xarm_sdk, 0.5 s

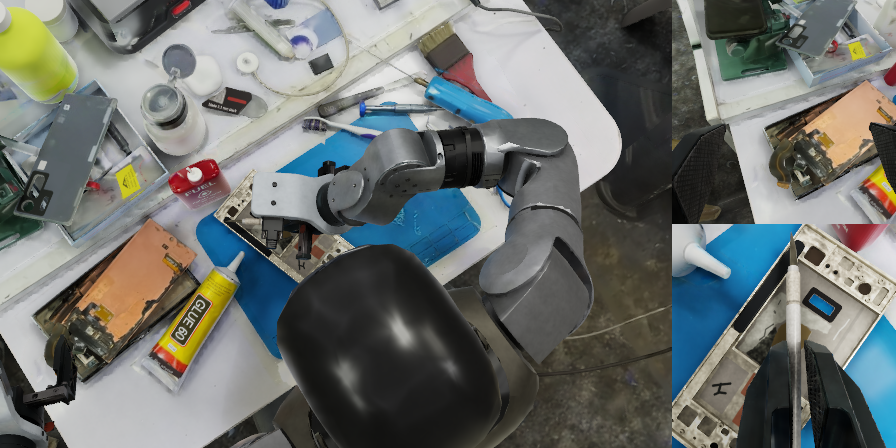R 226 -11 33, 31 48 -82, 81 -59 -4, 7. L 233 285 174, 76 -28 -59, -34 -94 2, 82. Camera 36 41 1007, 15 -10 -98, -55 -83 0
right.set_servo_cartesian([226.1, -11.2, 33.3, -177.3, -34.5, 52.2])
right.set_gripper_position(74)
left.set_servo_cartesian([232.6, 285.4, 173.6, 177.6, -53.9, -17.7])
left.set_gripper_position(850)

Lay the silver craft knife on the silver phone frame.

right.set_servo_cartesian([232.4, -6.6, 21.6, -179.8, -35.0, 55.0])
right.set_gripper_position(0)
left.set_servo_cartesian([232.6, 285.4, 173.7, 177.7, -53.9, -17.8])
